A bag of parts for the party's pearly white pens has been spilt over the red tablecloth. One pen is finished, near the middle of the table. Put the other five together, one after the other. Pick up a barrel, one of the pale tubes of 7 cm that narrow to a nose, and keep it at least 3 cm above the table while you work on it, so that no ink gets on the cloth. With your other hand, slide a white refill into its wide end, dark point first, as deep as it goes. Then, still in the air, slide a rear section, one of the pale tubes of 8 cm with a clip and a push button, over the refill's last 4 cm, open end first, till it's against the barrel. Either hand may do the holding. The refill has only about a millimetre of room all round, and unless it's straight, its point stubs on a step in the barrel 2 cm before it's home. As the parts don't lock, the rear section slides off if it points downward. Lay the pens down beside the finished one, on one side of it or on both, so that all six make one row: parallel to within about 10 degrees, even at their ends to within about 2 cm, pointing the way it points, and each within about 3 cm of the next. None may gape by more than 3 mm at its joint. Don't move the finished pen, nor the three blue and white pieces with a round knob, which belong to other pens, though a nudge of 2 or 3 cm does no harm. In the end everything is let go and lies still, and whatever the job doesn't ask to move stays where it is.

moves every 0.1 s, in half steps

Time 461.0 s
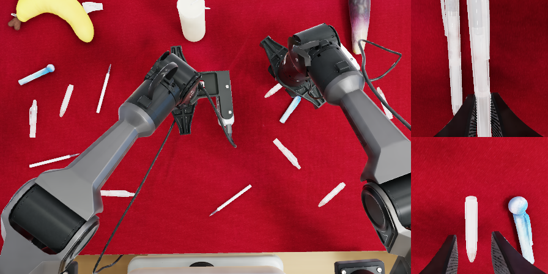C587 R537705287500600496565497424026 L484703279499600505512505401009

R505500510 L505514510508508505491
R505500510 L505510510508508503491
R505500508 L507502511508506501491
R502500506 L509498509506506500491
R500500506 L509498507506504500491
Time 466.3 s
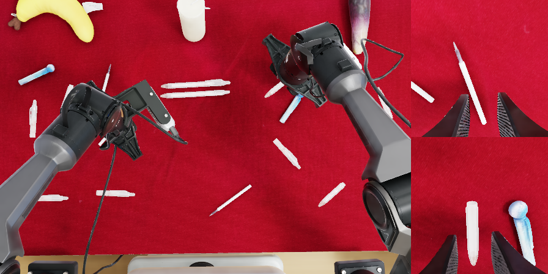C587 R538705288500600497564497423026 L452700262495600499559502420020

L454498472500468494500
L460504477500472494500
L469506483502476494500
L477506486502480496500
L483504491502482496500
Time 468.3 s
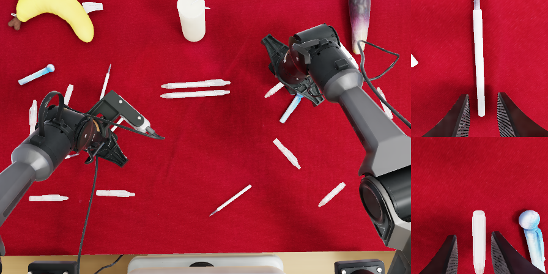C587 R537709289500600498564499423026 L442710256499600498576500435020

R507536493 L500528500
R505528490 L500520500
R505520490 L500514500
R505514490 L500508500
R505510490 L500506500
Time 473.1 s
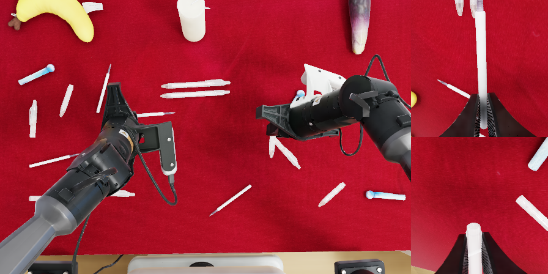C587 R527689260456589486589543486010 L460688267496591542505542410005

R483474461524470530491 L560478531526544496496
R483476462526470530491 L560480529524546496496
R483476466528472528491 L560482525525546494496
R484476471532474527491 L560484523523546494496
R484476477534476525491 L562486523523546492496
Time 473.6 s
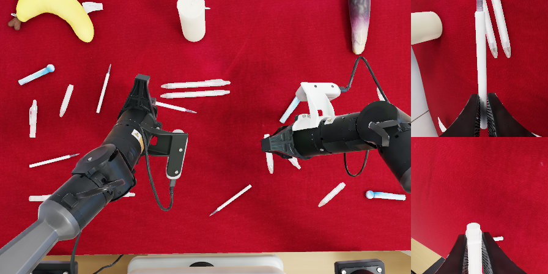C587 R524683253440580492579560514010 L471684273514582556480557420005

R485476485536476525491 L564486523523546490496
R486478501529482518491 L562490521521546488496
R487482515523488514491 L560496521519544488496
R493492513511494507491 L558500523519544488496
R497498508506498502491 L558502523517542485496
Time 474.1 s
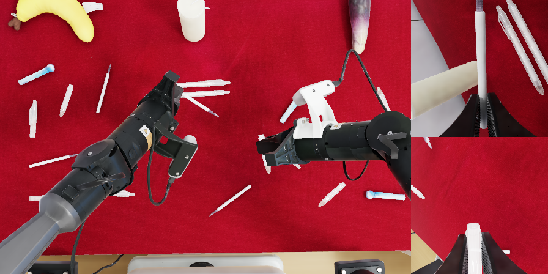C587 R521678253432574498569565533010 L484680278538571560462571440005

R500502506 L560500523515542483496
R500504504 L562496523515544483496
R500504504 L562494521514544481496
R500502502 L563494519512544479496
R500502502 L563496517510544477496
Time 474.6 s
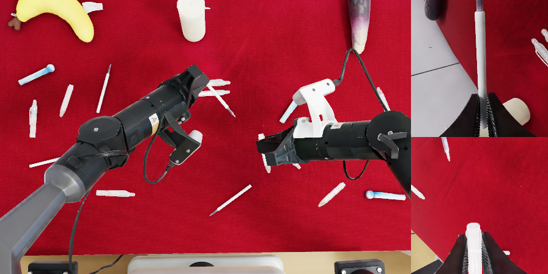C587 R521678254432574498569564533010 L495679283560560553455580460004

R500504502 L563496515510544477496
L563498511508544477496
L561500509508542477496
L542502503503532482496
L536504499501528484496
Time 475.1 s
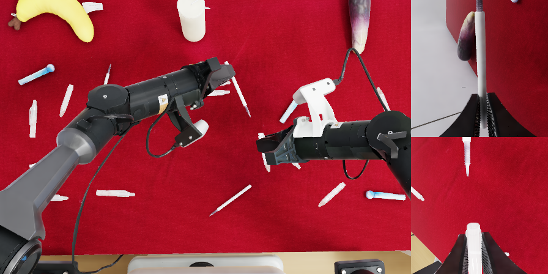C587 R521679254432574499569564533010 L508677286581546536459589481004

L530504496501524484496
L531504494499522484496
L527504494499520486496
L516504497497512492496
L509506493496508494496
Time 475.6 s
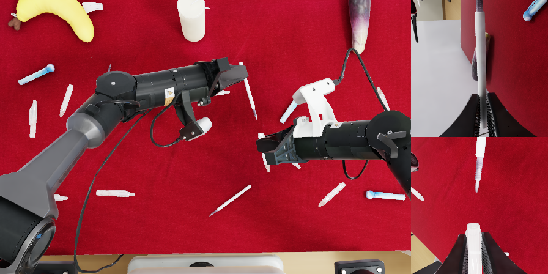C587 R521679254432574499569564533010 L513677285588539526463592488004

L507508489495506494496
L507510487495506494496
L509512483495506494496
L509510485496506494496
L507510487495504494496
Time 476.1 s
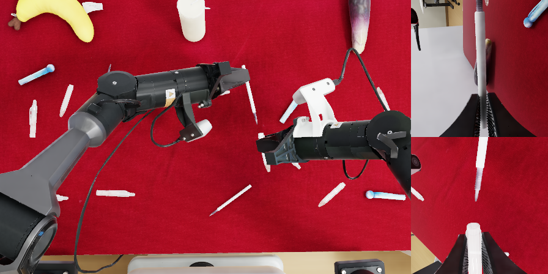C587 R521679254432574499569564533010 L514678284590538523464593491004

L505508488495502494496
L505508490492500495496
L505510492492500495496
L505510492492500495496
L503508492492500497496
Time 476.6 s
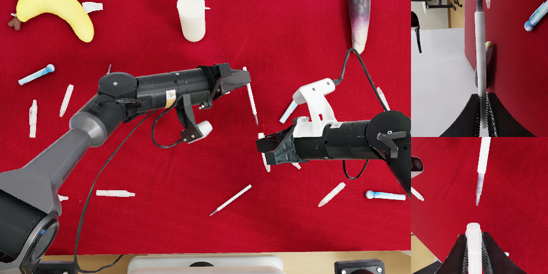C587 R521679254432574499569564533010 L515678283590536522465593490004

L502506494
hold
hold
hold
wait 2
L502494498
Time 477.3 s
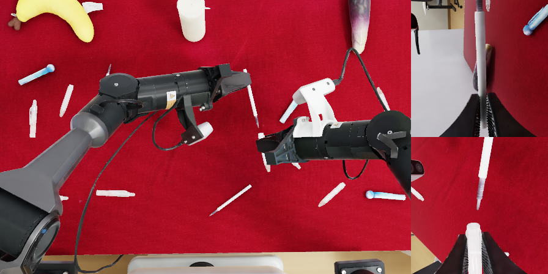C587 R521679254432574499569564533010 L515679283591536522466593487004

L502488494
L505490490
L503492486
L503490490
L500488498
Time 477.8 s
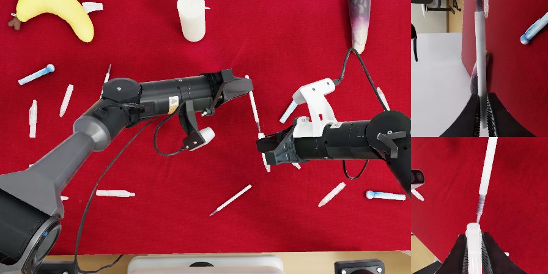C587 R521679254432574499569564533010 L516680280591537520465593486004

L498486504
L498486506
L498486506
L498486506
L498490506
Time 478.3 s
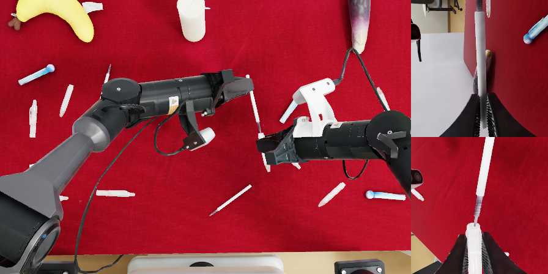C587 R521679254432574499569564533010 L516679280591536520466593487004

L498494504
hold
hold
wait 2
L500502498
L502502494
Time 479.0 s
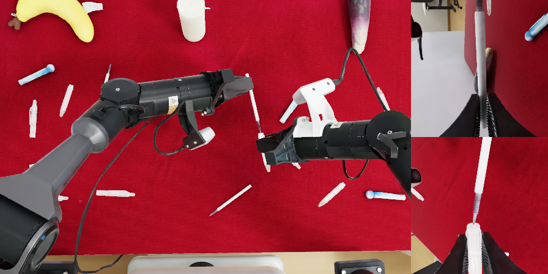C587 R521679254432574499569564533010 L516678280591537521465593487004

L503502492
L505502490
L505500488
L505500488
L503500492
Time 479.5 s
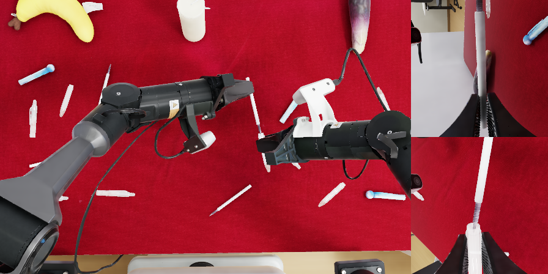C587 R521679254432574499569564533010 L516678279590537522465593487004

L502500496
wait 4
L502496494
L503492488
L503492490
L503494490
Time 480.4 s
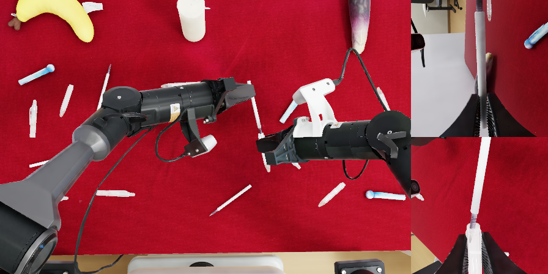C587 R521679254432574499569564533010 L517677277590537522465593488004

L503494488
L503494490
L505494486
L505492484
L508492481
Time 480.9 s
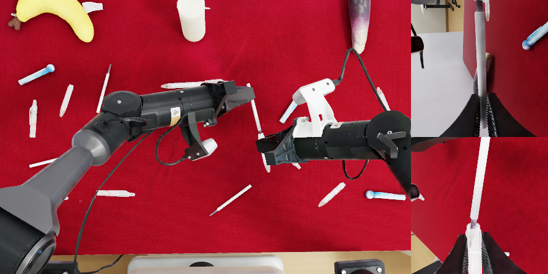C587 R521679254432573498569564533010 L516678276590538523464593487004

L510494481
L510494479
L510494481
L509494483
L509494483
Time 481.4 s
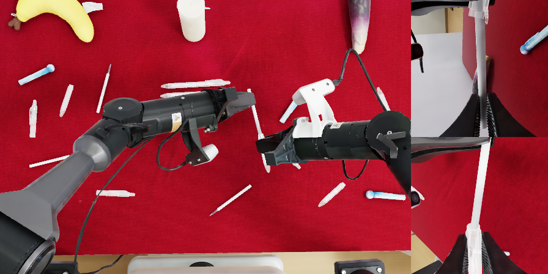C587 R521679254432573498569565533010 L517678273590538523464592487004

L510492481504502498496
L512490479508504499496
L512488477514504501496
R500498504 L514488475516504501496
R500498504 L514488473520504504496
